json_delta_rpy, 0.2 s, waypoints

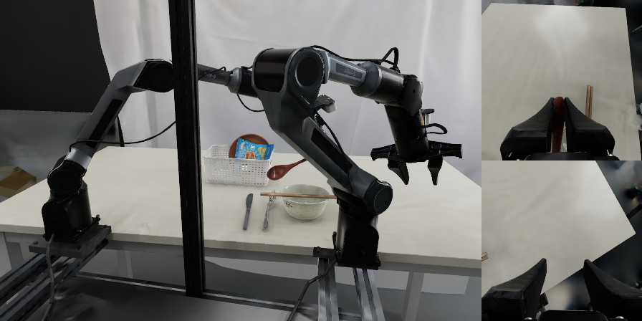R 116 -440 151, 31 -40 -86, -48 -85 22, 48. L 242 -261 159, 21 -65 -73, -97 -20 -10, 11. Camera -616 -167 413, 94 14 -31, 15 -99 0

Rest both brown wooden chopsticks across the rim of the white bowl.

{"right": {"position": {"x": -6.5, "y": -22.5, "z": 7.5}, "rotation": {"roll": 0.3, "pitch": -4.6, "yaw": -10.8}, "grip": 0.49}, "left": {"position": {"x": -12.4, "y": -51.4, "z": -8.6}, "rotation": {"roll": -0.9, "pitch": 0.4, "yaw": -0.3}, "grip": 0.00}}
